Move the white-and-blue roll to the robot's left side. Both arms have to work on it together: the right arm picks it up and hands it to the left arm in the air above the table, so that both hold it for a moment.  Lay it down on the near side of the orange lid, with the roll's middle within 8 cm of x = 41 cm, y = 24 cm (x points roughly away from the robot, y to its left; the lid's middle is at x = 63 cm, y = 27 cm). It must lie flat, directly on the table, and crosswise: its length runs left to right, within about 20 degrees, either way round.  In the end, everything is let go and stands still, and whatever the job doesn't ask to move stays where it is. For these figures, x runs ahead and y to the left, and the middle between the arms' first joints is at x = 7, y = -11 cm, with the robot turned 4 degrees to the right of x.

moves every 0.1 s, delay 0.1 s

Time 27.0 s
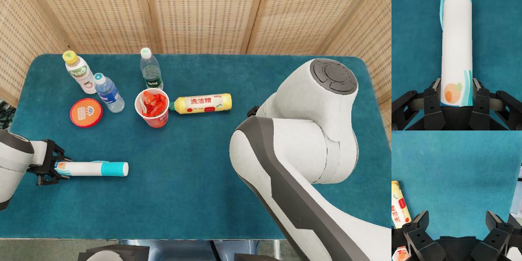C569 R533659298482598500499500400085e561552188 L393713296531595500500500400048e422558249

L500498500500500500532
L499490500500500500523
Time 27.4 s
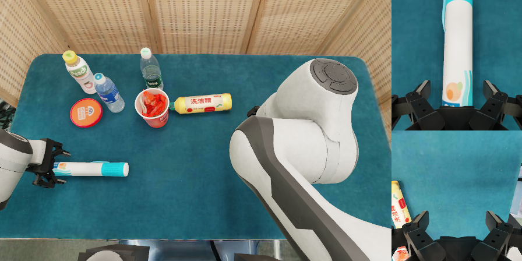C569 R533659298482598500499500400085e561552188 L393710296531595500500500400082e422557246

L493455498
L492452497
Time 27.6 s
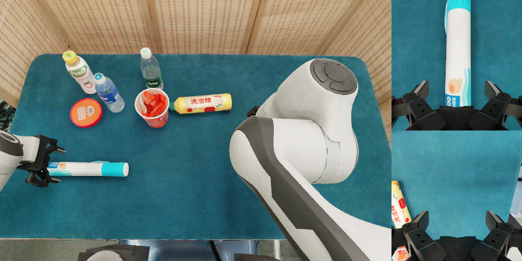C569 R533659298482598500499500400085e561552188 L392703296531595501500501400085e422554237

L493457497
L495472498
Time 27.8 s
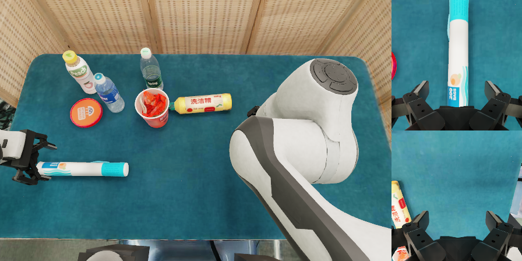C569 R533659298482598500499500400085e561552188 L390692296531595501500502400085e421552225

L497482499
L498494499
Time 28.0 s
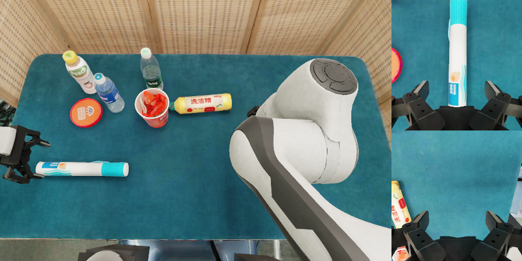C569 R533659298482598500499500400085e561552188 L389687296531595501500501400085e421551219

hold
hold
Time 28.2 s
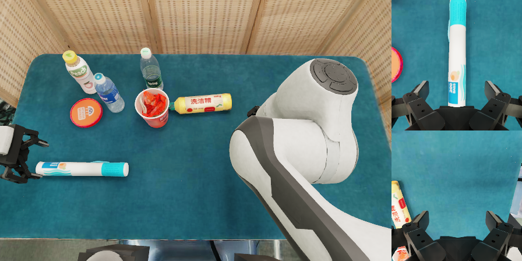C569 R533659298482598500499500400085e561552188 L389686296531595501500501400085e421551218

hold
hold
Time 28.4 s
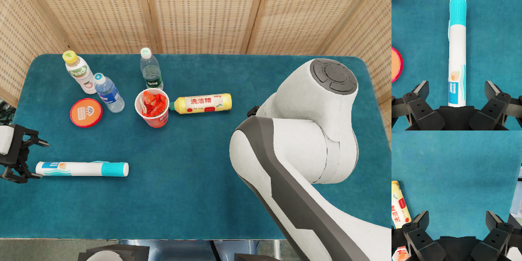C569 R533659298482598500499500400085e561552188 L389686296531595501500501400085e421551218

hold
hold
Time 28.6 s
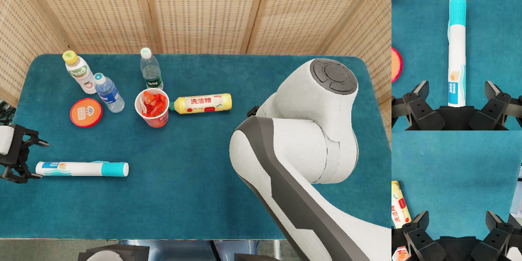C569 R533659298482598500499500400085e561552188 L389686296531595501499501400085e421551218

hold
hold
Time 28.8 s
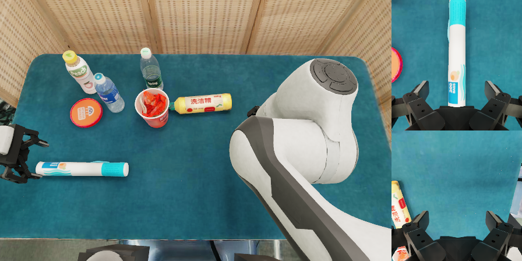C569 R533659298482598500499500400085e561552188 L389686296531595500499501400085e421551219

hold
hold
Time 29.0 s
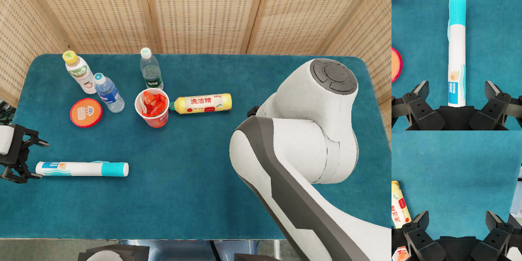C569 R533659298482598500499500400085e561552188 L389686296531595500499501400085e421551219

hold
hold
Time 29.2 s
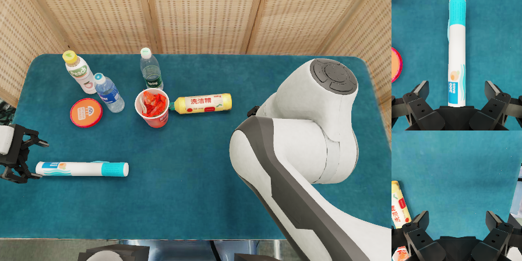C569 R533659298482598500499500400085e561552188 L389686296531595500499501400085e421551219

hold
hold
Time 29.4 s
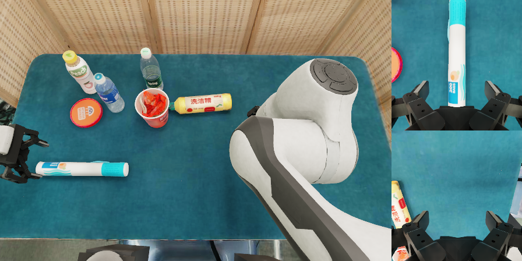C569 R533659298482598500499500400085e561552188 L389686296531595500499501400085e421551219

done
